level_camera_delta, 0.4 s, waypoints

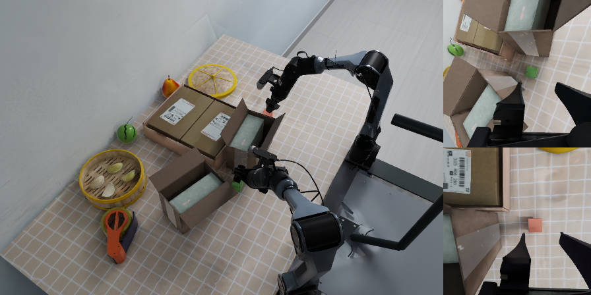R 203 1054 1039, -23 96 13, 52 0 86, 65. L 84 1027 670, -28 83 48, 90 40 -17, 66. Camera 1140, 0 79 62, 100 0 0

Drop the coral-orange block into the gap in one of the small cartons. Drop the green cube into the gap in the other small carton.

R500500500500500500501 L495530512489507504499
